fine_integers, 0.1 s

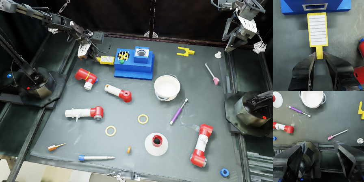R 142 -298 276, -14 33 -93, 99 -4 -17, 63. L 211 261 35, 1 -41 -91, -100 -3 0, 13. Camera -426 -59 777, 53 9 -84, 15 -99 -2
14188,-29828,27583,-20350,-19038,-1756,6260,21139,26129,3542,20205,-19650,4266,1330

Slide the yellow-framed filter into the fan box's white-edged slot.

14190,-29831,27580,-20367,-19033,-1764,6260,21402,25618,3750,20152,-19602,4421,0
